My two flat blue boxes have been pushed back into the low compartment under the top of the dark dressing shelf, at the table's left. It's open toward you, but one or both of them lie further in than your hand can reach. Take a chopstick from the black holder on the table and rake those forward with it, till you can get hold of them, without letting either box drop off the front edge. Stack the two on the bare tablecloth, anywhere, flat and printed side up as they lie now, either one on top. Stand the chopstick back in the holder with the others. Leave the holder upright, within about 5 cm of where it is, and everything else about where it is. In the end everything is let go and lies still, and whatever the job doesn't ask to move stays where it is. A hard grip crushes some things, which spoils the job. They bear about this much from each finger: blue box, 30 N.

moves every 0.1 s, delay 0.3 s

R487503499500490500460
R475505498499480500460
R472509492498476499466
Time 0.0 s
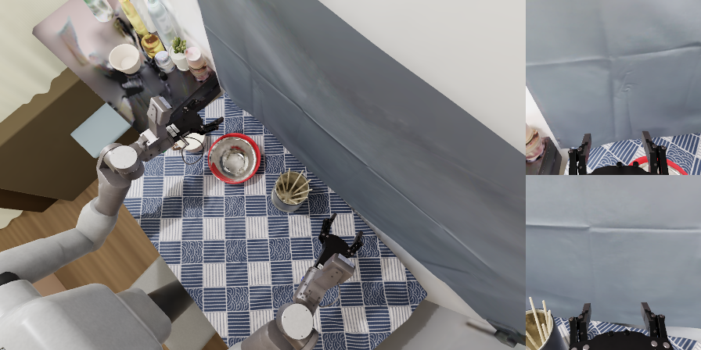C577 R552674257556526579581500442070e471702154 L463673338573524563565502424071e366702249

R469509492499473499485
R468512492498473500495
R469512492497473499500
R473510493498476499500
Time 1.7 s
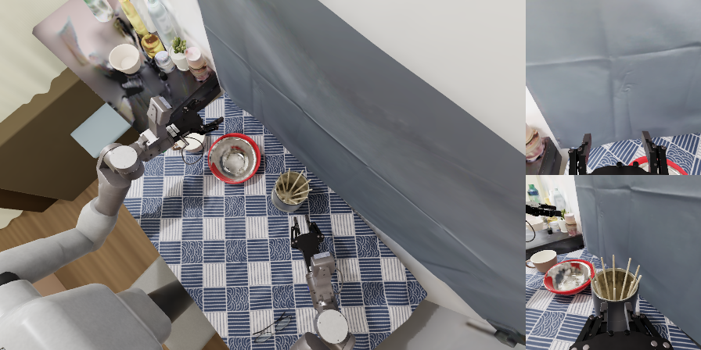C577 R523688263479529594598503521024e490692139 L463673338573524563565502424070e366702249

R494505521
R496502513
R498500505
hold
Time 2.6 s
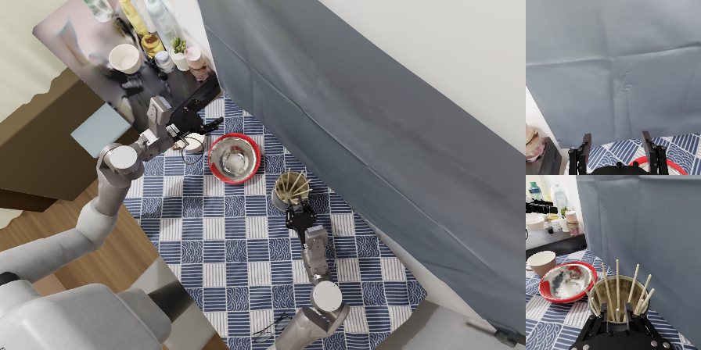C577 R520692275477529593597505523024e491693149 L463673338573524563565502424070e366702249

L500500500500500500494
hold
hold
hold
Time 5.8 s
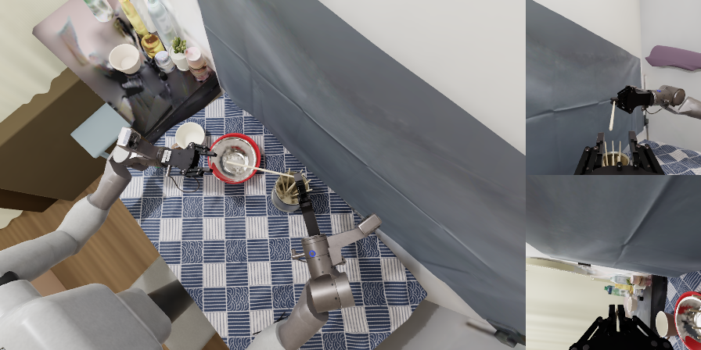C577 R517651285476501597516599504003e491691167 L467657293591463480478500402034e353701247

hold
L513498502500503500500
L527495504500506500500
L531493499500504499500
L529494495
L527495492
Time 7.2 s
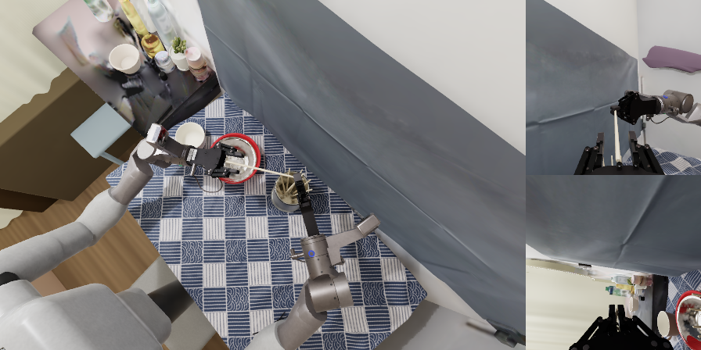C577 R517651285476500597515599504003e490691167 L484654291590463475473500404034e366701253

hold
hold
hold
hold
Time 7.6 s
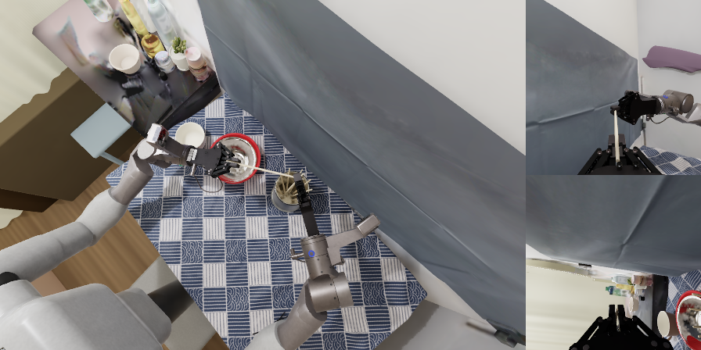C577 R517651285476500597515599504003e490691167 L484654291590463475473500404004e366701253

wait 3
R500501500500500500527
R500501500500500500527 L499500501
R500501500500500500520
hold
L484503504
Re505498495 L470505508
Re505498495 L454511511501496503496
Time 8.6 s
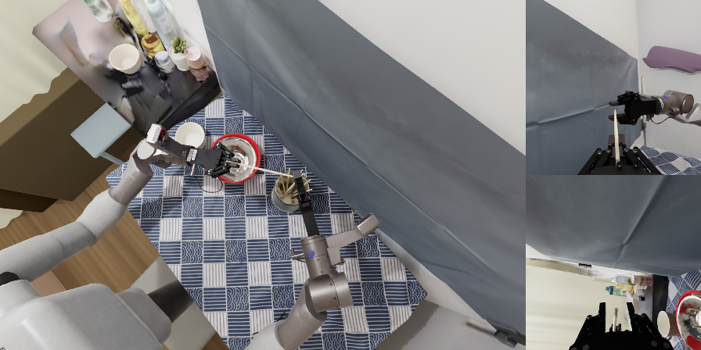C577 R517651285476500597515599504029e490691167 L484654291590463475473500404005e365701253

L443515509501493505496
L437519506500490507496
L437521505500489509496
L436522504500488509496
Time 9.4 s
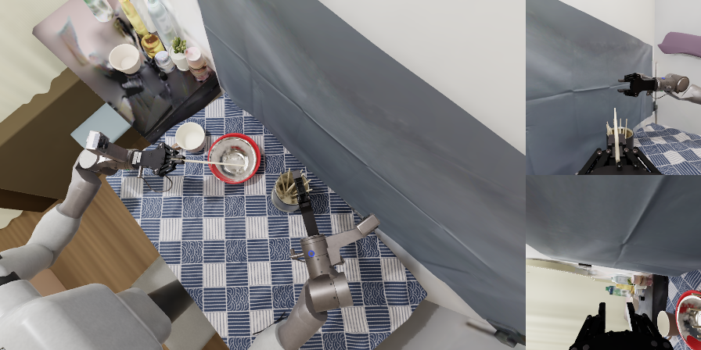C577 R517651285476500597515599504029e491691166 L444664297596474493492498400005e335697235

L435521505500488509496
L435522505499488508496
Re504498496 L435523506499488507496
Re504498496 L436526508499487507496e485472469
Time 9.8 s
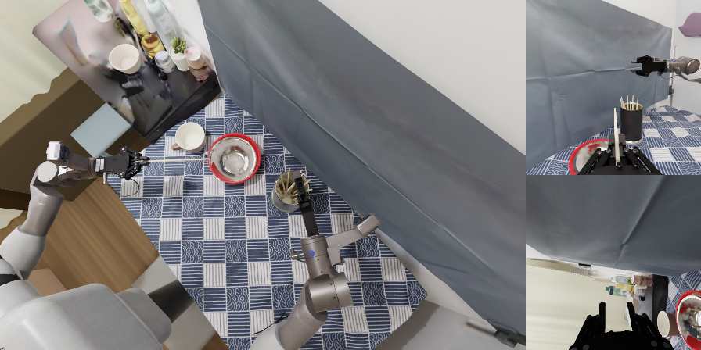C577 R517651285476500597515599504029e491691166 L418672299599486509508498400005e322689217

L437528509499486507496e485471474
L438533508498487506496
L439533508498487505496
L441535510499487504496e495487490
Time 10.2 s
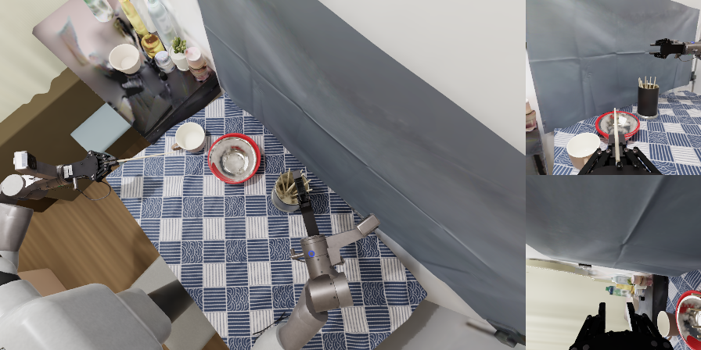C577 R517651285476500597515599504029e492691165 L392680302596495526526499403005e316680203

L442536510499487503496e493488496
L444541510498487502496
L446541511498487502496
L447541514498487501496e497503510
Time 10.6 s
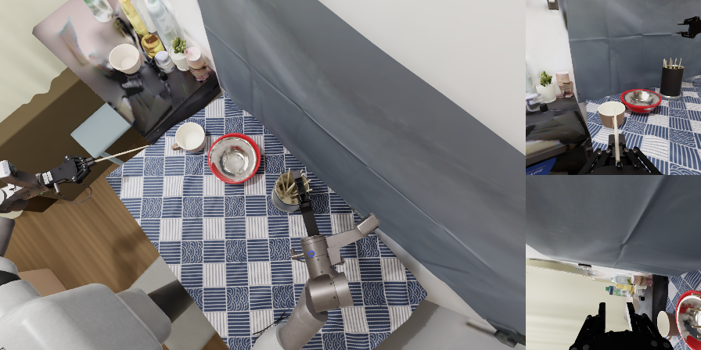C577 R517651285476500597515599504029e492691165 L368694306590500543543501410005e315674198

L447540515499487501496e495504515
L454545520500486500496
L461547527501486499496
L478546536502487497496e510527539
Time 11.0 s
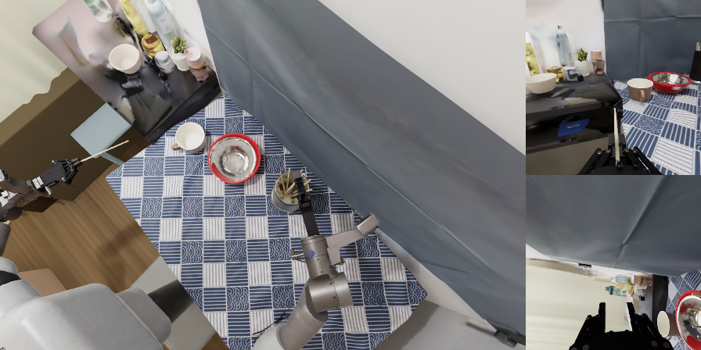C577 R517651285476500597515599504029e492690165 L346710311581503559559500419005e314675200

L490542543504488496496e514529546
L500533536503492496496
L501524529503493496496
L501512516502496498496
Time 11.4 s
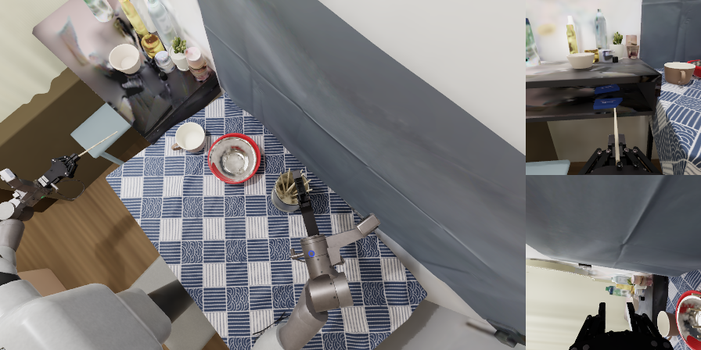C577 R517651285476500597515599504029e492690165 L332728322568501574574501432005e317683211

L502504507
L500500502
hold
hold
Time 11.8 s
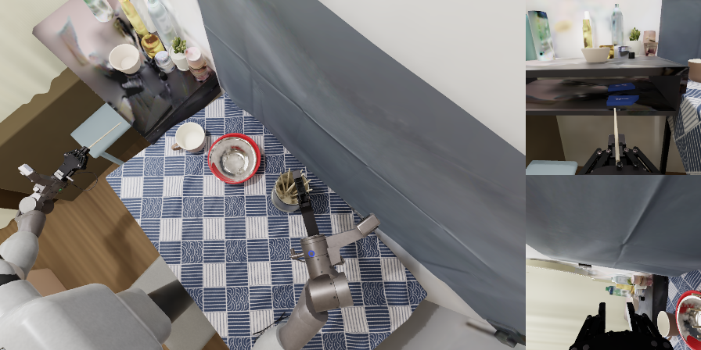C577 R517651285476500597515599504029e492690165 L332736331561496579579500439005e322690222

L501499501
L501499501
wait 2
L516496501499504501496
L532492502497509502496
L544493502496512503496
L548496504497513504496
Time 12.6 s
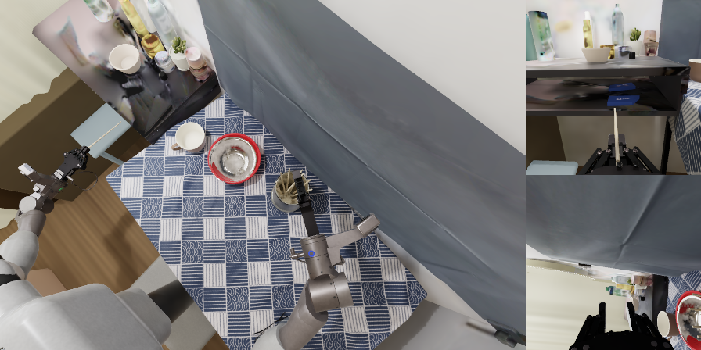C577 R517651285476500597515599504029e492690165 L333736332562496578578500438005e322690222

L538498510495509505496
L526499516493503507496
L517498515495501506496
L512499512496500504496
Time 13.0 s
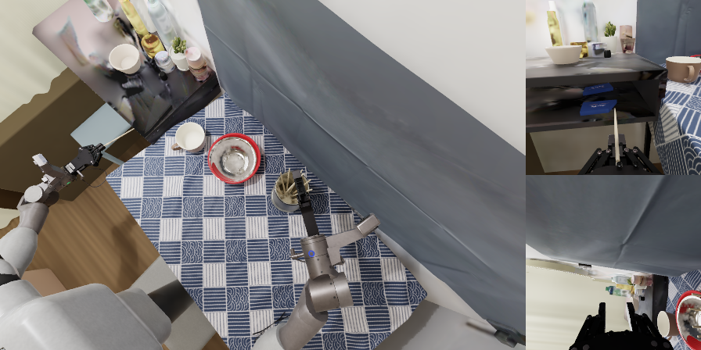C577 R517651285476500597515599504029e492690165 L350735334573504568568500427005e320689222

L506501513497498503496
L505500514499498502496
L504501516499497501496
L503501518500496500496
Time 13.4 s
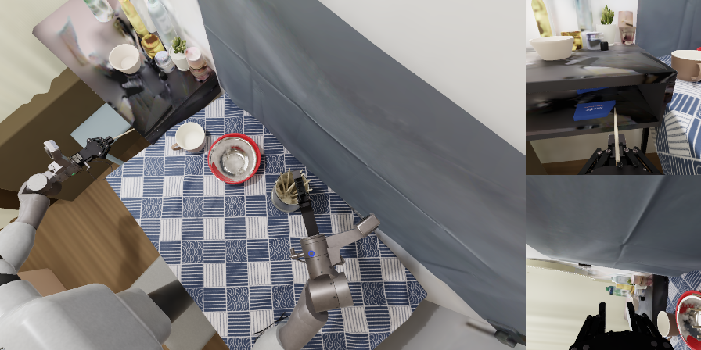C577 R517651285476500597515599504029e492690165 L356734340573514567568500426005e318687224

L502501517500496500496
L501500516500496500496
L500500516500496500496
L499501516500496500496
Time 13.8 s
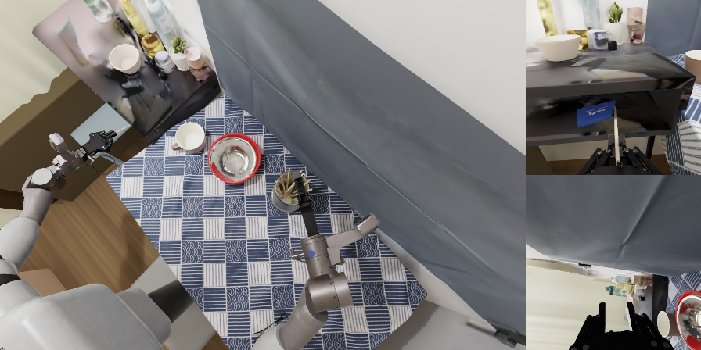C577 R517651285476500597515599504029e492690165 L358734347570515570571500430004e319688227

L498501515499495500496
L497500515499495499496
L496500515500495499496
L494501515500494500496
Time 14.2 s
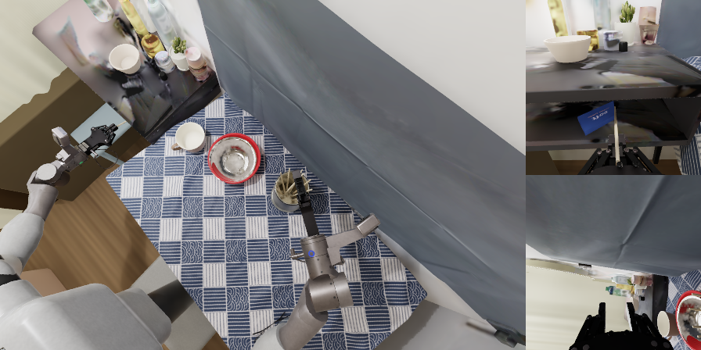C577 R517651285476500597515599504029e492690165 L358734353565515574575500434004e320689230

L492501513500494500496
L491501512500494500496
L489501512499493500496
L488501511499493500496
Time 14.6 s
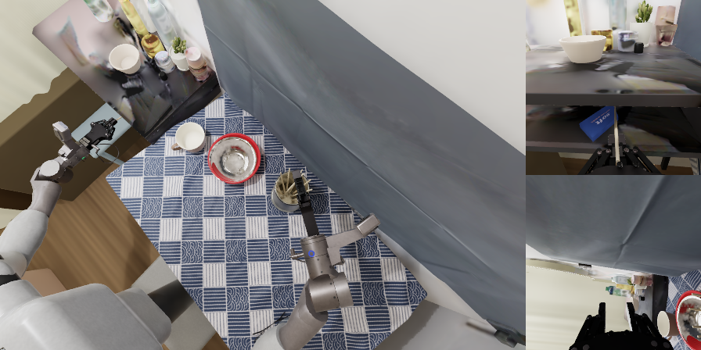C577 R517651285476500597515599504029e492690165 L356734359559515579580500440004e322691232

L486501509500493500496
L485502507500493500496
L484502504501494499496
L484502502502495498496
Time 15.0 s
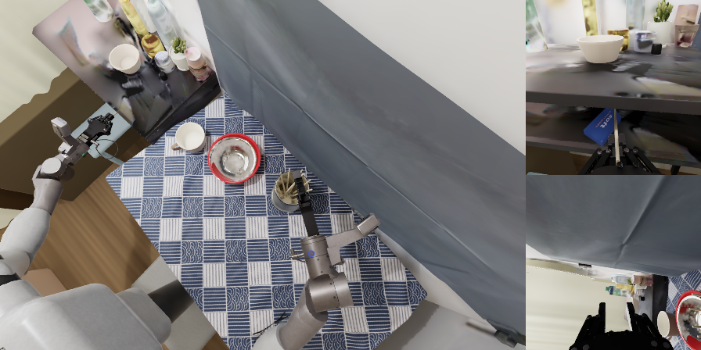C577 R517651285476500597515599504029e492690165 L352734364552515584585500447004e323692233

L486502491508497495496
L489501480514501492496
L483509461508504494496
L477510450502506498496
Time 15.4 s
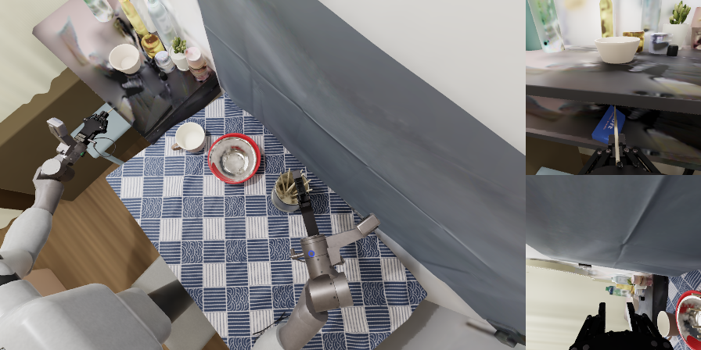C577 R517651285476500597515599504029e492690165 L346733366547510588588501453004e325692233

L478508454501506500496
L482507464500504500496
L490505481
L494504493
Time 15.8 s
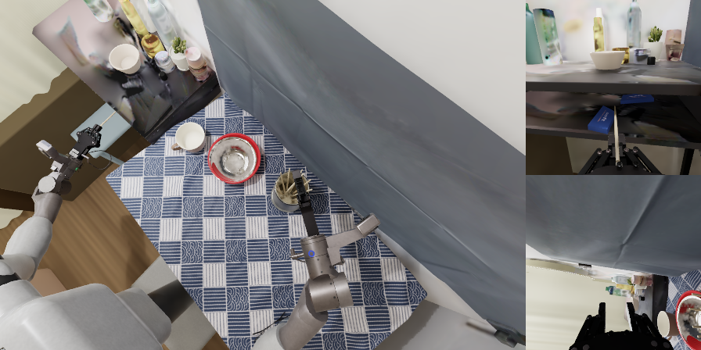C577 R517651285476500597515599504029e492690165 L341734350554496584584500446004e326693229

L498501498
L498501499
L498501499
L498501499
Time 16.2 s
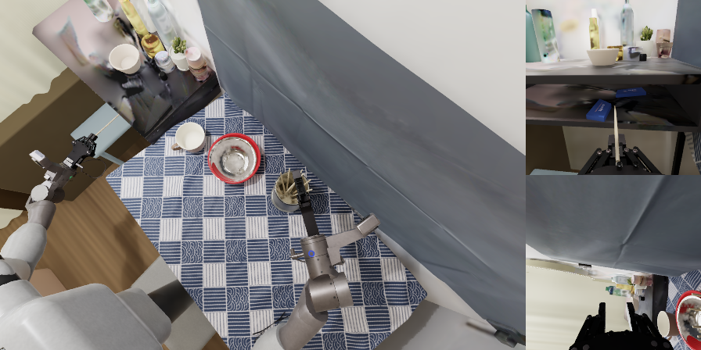C577 R517651285476500597515599504029e492690165 L338735344556496583583500444005e324692226

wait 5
L511499511
L522499522499501501496
L538496535499503501496
L544494544499502501496
L549493547499503501496
L549493547498503501496
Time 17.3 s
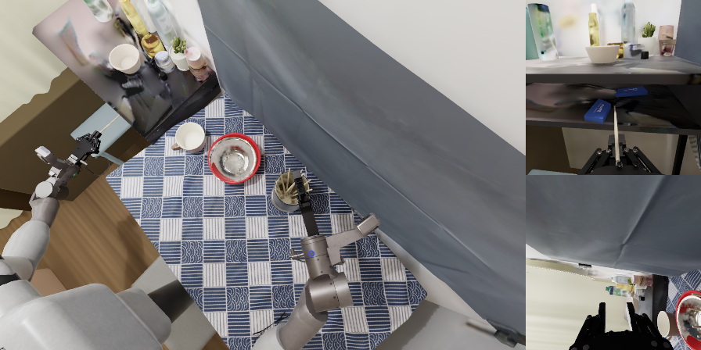C577 R517651285476500597515599504029e492690165 L343736349556498583583500444005e326693229

L547494547498502501496
L548494546499502501496
L539495540497502502496
L530496533495501504496
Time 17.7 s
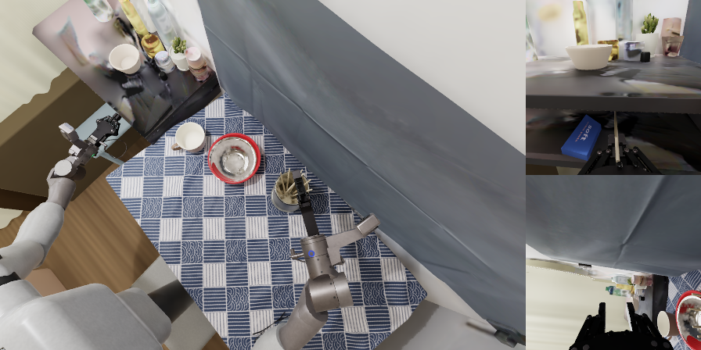C577 R517651285476500597515599504029e492690165 L361736367558503581581500442005e331695241

L519498524495500505496
L515498517495500504496
L503498505497500503496
L495498494
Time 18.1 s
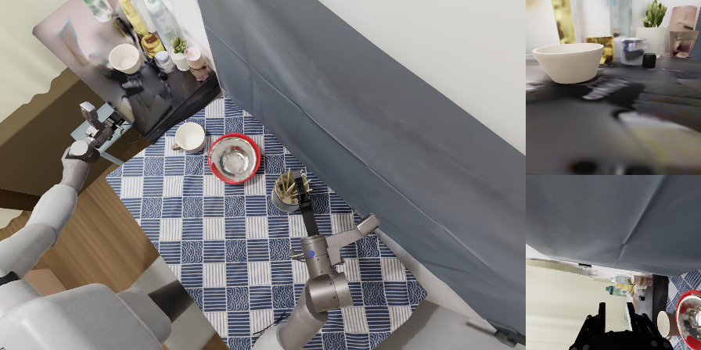C577 R517651285476500597515599504029e492690165 L374736381559510580581500441005e337695253

L488501488
L487500487
L488501486
L488501486499500500496
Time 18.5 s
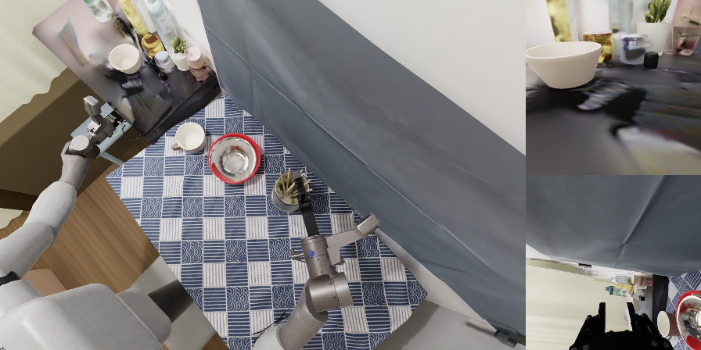C577 R517651285476500597515599504029e492690165 L375735382558515580581500441005e336694253

L488501487
L489500487498500501496
L490500487
L489499488498500502496
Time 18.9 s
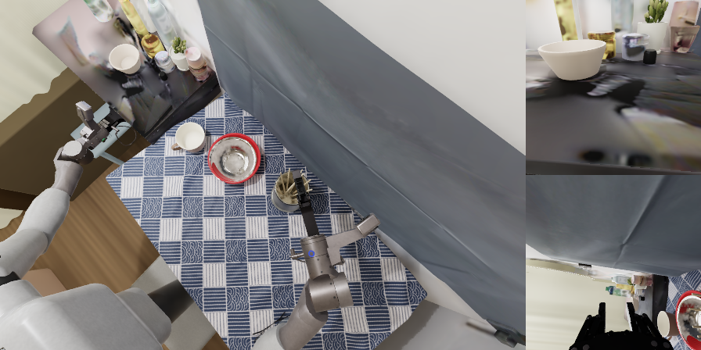C577 R517651285476500597515599504029e492690165 L370735377558515580581500441005e332694248

L489500487
L489501487
L489502486
L489502485
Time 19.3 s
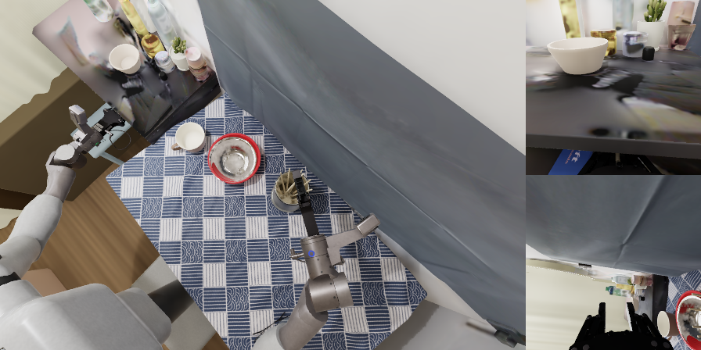C577 R517651285476500597515599504029e492690165 L365734372558517580581500441005e328693242

L489502485
L490502486
L491502486499501501496
L491502485
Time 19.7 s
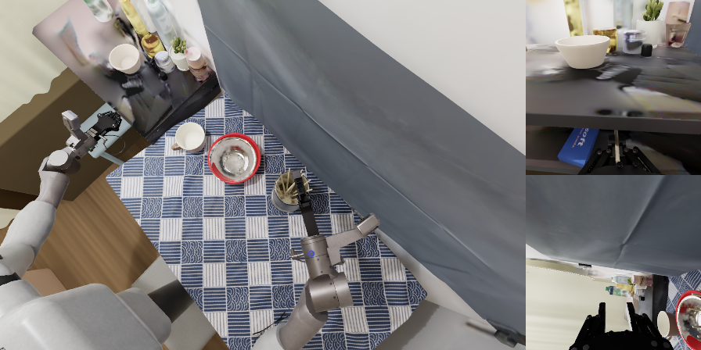C577 R517651285476500597515599504029e492690165 L361734367558518580581500442005e325692237

L491502484499502500496
L491502484
L491502485500502501496
L493502485
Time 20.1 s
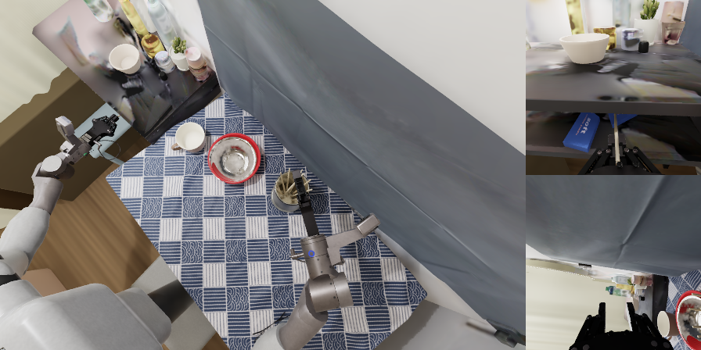C577 R517651285476500597515599504029e492690165 L357734361558518579580500441005e322691233

L494502485499502500496
L495502484
L494502483500503501496
L495502481500504501496
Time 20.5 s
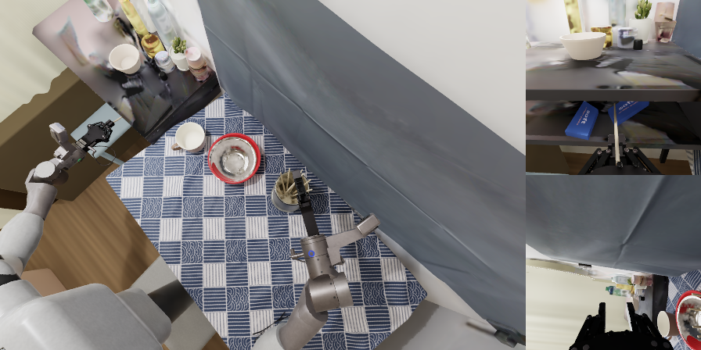C577 R517651285476500597515599504029e492690165 L354734356560518578579500439005e320689229

L496502482499503500496
L498502482499503500496
L500502482500505500496
L501502481500506501496
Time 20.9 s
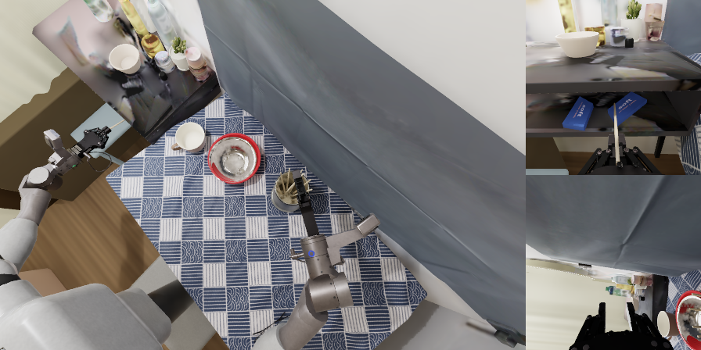C577 R517651285476500597515599504029e492690165 L352734349564518575576500435004e318688225

L498502485505503495496
L495501489511501489496
L487507487509499491496
L482509484505498494496
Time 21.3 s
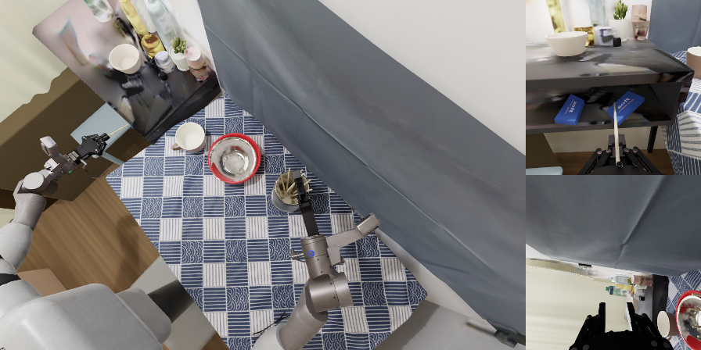C577 R517651285476500597515599504029e492690165 L351733342569515571572501430004e317687222

L486506490502498497496
L496503498
L501498502
L501498502
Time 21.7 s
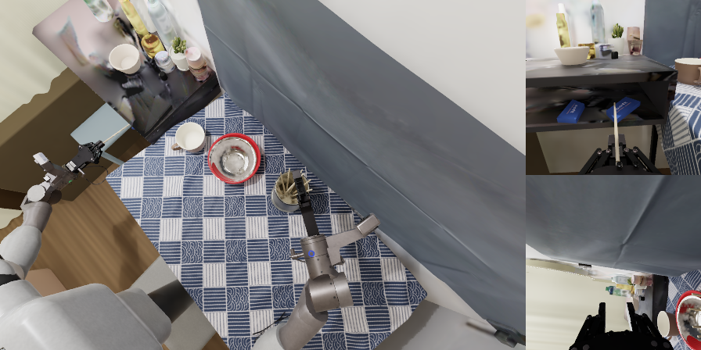C577 R517651285476500597515599504029e492690165 L346735336569500572572500431004e322690223

L501499502
L502499501
hold
hold
hold
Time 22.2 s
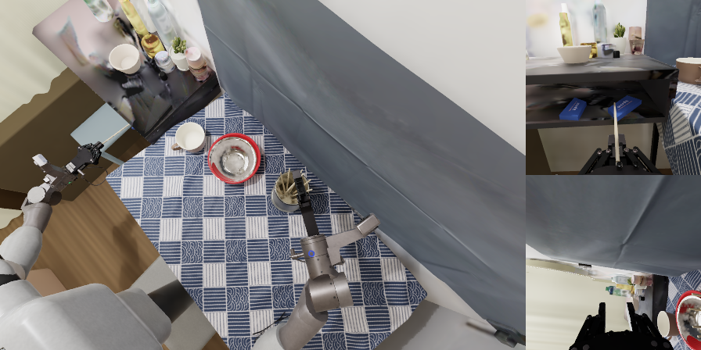C577 R517651285476500597515599504029e492690165 L345736335569499573573500431004e322691223

hold
L490498489
L480496478
L475484466498501501496
L476471459497503503496
L495458462498507503496e473461460
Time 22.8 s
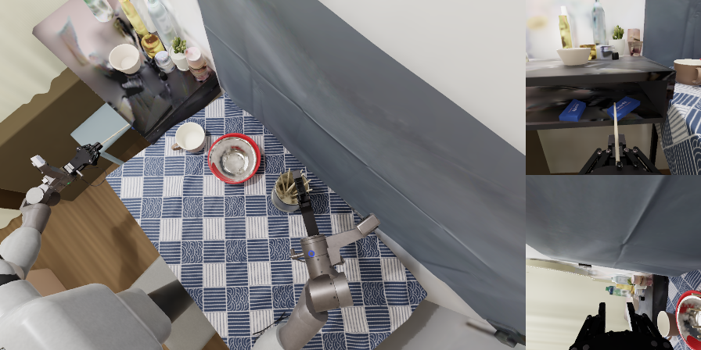C577 R517651285476500597515599504029e492690165 L344735333569499572572500431004e321689221

L514451467498509503496e475457465
L536453473498513502496
L543456478500513501496
L548458483501513499496
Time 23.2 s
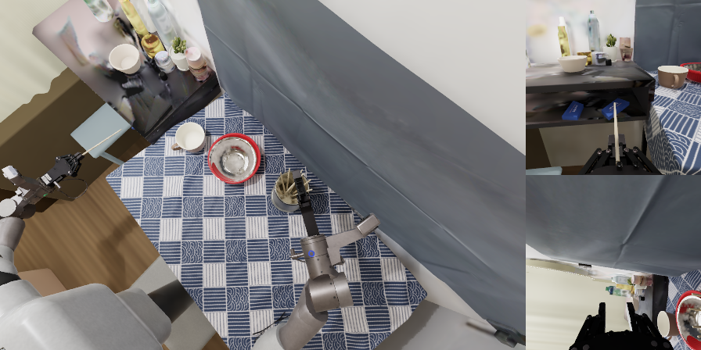C577 R517651285476500597515599504029e492690165 L339721319573502568568500427004e314679208

L550460484501513499496
L552461485501513499496
L553462485501513499496
L555464486501513498496
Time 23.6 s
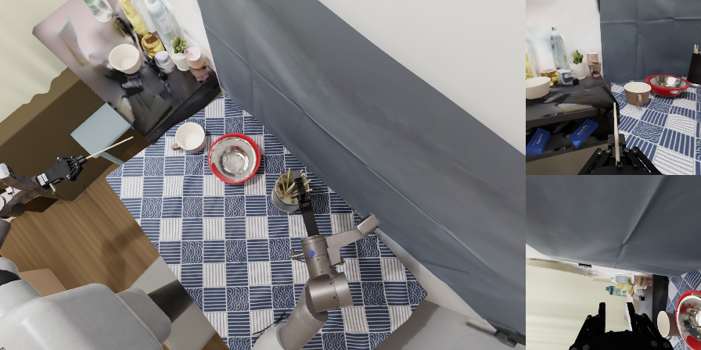C577 R517651285476500597515599504029e492690165 L356704311584503554554500416005e308668201

L556466486501513497496
L558469487501513497496
L560470488501513496496
L562472489501513495496
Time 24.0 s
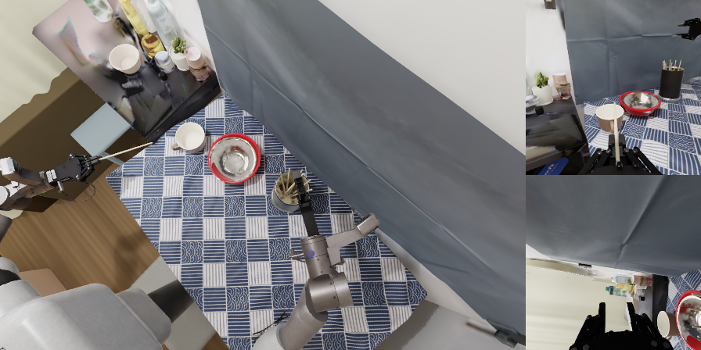C577 R517651285476500597515599504029e492690165 L378689305592500538538499408005e306665202

L563475489501513495496
L564478490501512495496
L564479491501512494496
L564479490501512493496
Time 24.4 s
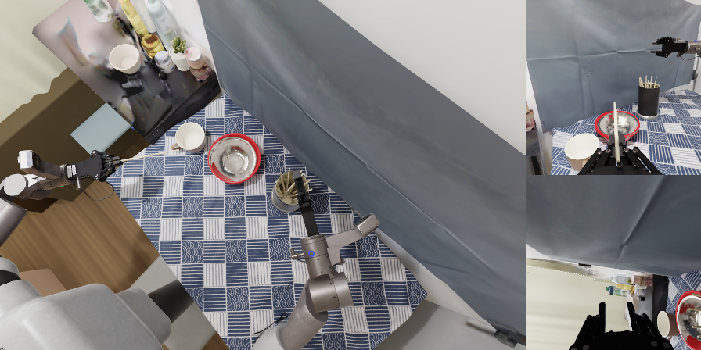C577 R517651285476500597515599504029e492690165 L402677301597494522522498402005e304668212

L564480491501512494496e521527551
L564481492501512494496e528527553
L564479493501511493496
L564480492501511494496
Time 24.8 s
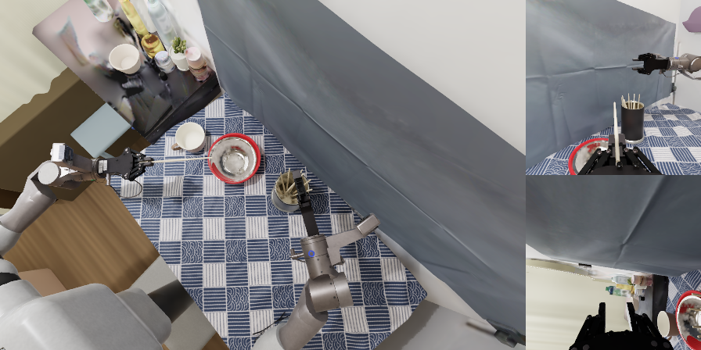C577 R517651285476500597515599504029e492690165 L428670297599486506506498400005e308676231

L564480492501511494496
L562480493501511494496
L561480494500510494496
L551484494500506496496
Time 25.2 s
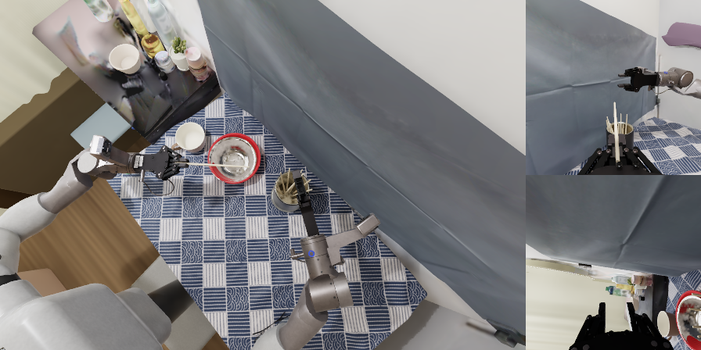C577 R517651285476500597515599504029e492690165 L453662294597478491491498400005e323686251

L541488493501504498496
L532493493
L528495495e527506503
L516497496
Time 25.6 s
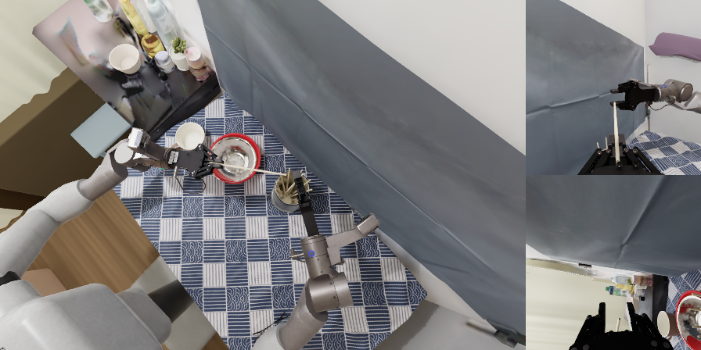C577 R517651285476500597515599504029e492690165 L475656291594472480480500402005e343692263

L505498499
hold
hold
hold
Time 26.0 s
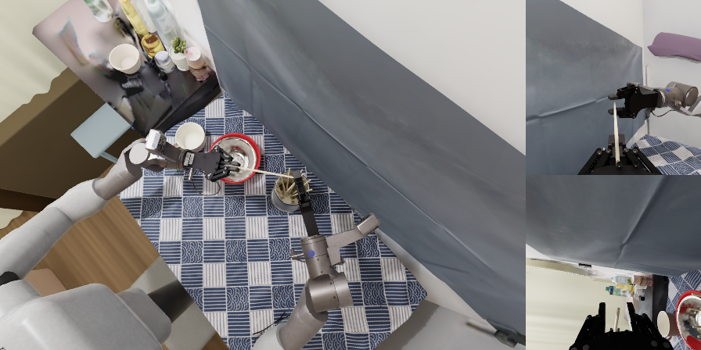C577 R517651285476500597515599504029e492690165 L484655289594472479478501402005e352694265

hold
R500500500500500500471
R500500500500500500471
R500500500500500500484
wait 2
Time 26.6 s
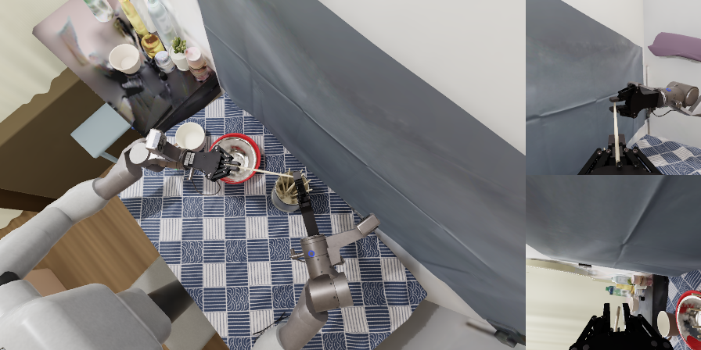C577 R517651285476500597515599504010e492690165 L484655290594472479478500402005e352694265

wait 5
L500500500499499500540
L499500500499499500540
L484502501500500499540
L470503505500500499537
R501496498500499491498 L456513512500497503524
